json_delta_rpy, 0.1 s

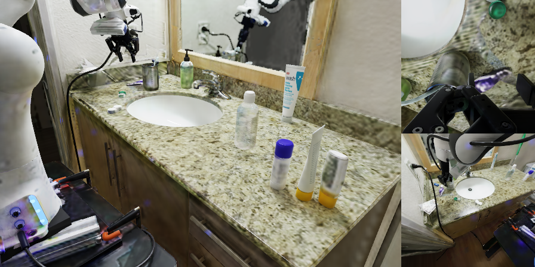R 592 459 144, 27 12 -95, -49 87 -3, 55. Camera -92 -580 377, 67 60 -43, 67 -74 2

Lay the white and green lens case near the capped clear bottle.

{"arm": {"position": {"x": -7.6, "y": -4.9, "z": -8.8}, "rotation": {"roll": -1.2, "pitch": 1.6, "yaw": 3.4}, "grip": 0.64}}
